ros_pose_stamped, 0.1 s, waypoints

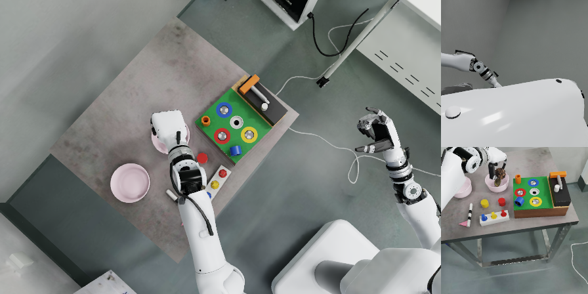R 317 -261 170, 58 59 57, 57 -79 23, 95, tips -40 94 192, -37 203 200, -50 121 152, -70 125 143, -91 131 136. L 677 103 94, 15 -10 -98, 85 -49 17, 46, tips 21 88 202, 22 169 214, 33 118 159, 55 122 155, 77 127 151. Camera 441 145 1001, 12 -11 -99, -69 -73 0
right_pose: {position: {x: 0.3167, y: -0.2609, z: 0.1701}, orientation: {x: -0.400, y: -0.238, z: -0.857, w: 0.222}}
right_gripper: {position: 0.0950}
right_thumb: {thumb_x: -0.0404, thumb_y: 0.0942, thumb_z: 0.1922}
right_index: {index_x: -0.0372, index_y: 0.2030, index_z: 0.1996}
right_middle: {middle_x: -0.0500, middle_y: 0.1214, middle_z: 0.1520}
right_ring: {ring_x: -0.0702, ring_y: 0.1248, ring_z: 0.1430}
right_little: {little_x: -0.0911, little_y: 0.1306, little_z: 0.1360}
left_pose: {position: {x: 0.6773, y: 0.1034, z: 0.0943}, orientation: {x: 0.863, y: 0.497, z: 0.040, w: 0.078}}
left_gripper: {position: 0.0463}
left_thumb: {thumb_x: 0.0209, thumb_y: 0.0883, thumb_z: 0.2020}
left_index: {index_x: 0.0217, index_y: 0.1693, index_z: 0.2143}
left_middle: {middle_x: 0.0330, middle_y: 0.1181, middle_z: 0.1592}
left_ring: {ring_x: 0.0549, ring_y: 0.1219, ring_z: 0.1547}
left_little: {little_x: 0.0766, little_y: 0.1266, little_z: 0.1508}

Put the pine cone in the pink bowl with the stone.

left_pose: {position: {x: 0.6771, y: 0.1019, z: 0.0871}, orientation: {x: 0.865, y: 0.494, z: 0.036, w: 0.075}}
left_gripper: {position: 0.0000}
left_index: {index_x: 0.0218, index_y: 0.1692, index_z: 0.2143}
